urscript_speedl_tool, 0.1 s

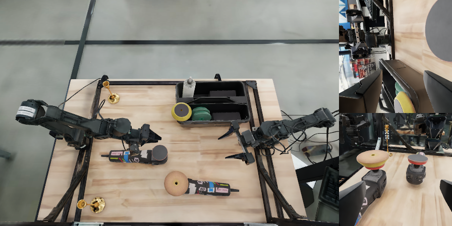R 225 849 234, -95 14 -27, -28 0 96, 79. L -61 867 276, 93 36 -6, -36 93 4, 43. Camera 1040, -1 91 42, 100 1 0

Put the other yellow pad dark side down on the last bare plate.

speedl(in_tool([0.000, 0.000, 0.000, 0.00, 0.00, 0.00]), a=5) # right
rq_move(5) # right
speedl(in_tool([-0.060, -0.001, 0.000, 0.10, -0.08, -0.03]), a=5) # left
rq_move(118) # left
